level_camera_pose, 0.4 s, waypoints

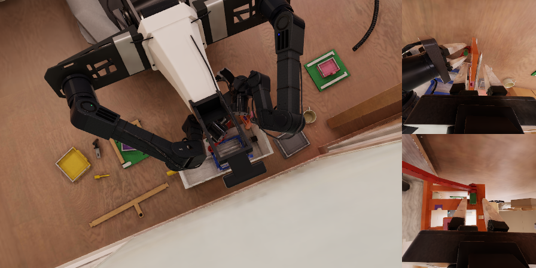R 110 1408 322, 57 68 45, -60 -3 80, 31. L 139 1342 338, 1 100 0, 82 0 57, 29. Camera 1494, 0 99 15, 100 0 0
R528852330557568545440497580031 L535835335501600500582500557029

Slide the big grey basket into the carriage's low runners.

R528852330558568544441498581032 L535835334500600499583500556019
